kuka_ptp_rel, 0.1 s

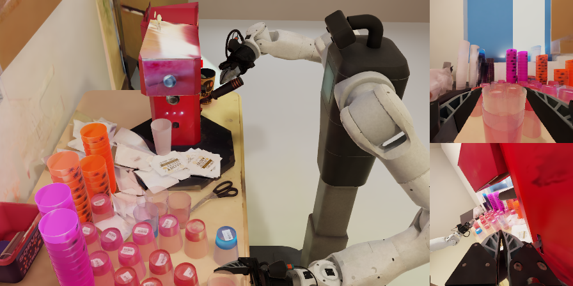R joints -126 -38 131 -116 62 35 55, 347 -247 295, 51 82 -24, 74 -57 -35, 0. L joints 133 -61 -101 -98 -33 -43 4, 331 423 130, 97 17 19, 17 -98 0, 79. Camera 325 980 965, 3 -80 -60, -100 -4 0

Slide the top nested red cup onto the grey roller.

L: PTP_REL {A1 -0.02, A2 0.09, A3 -0.01, A4 0.10, A5 -0.08, A6 -0.03, A7 -0.09}
L: GRIP(61.0)
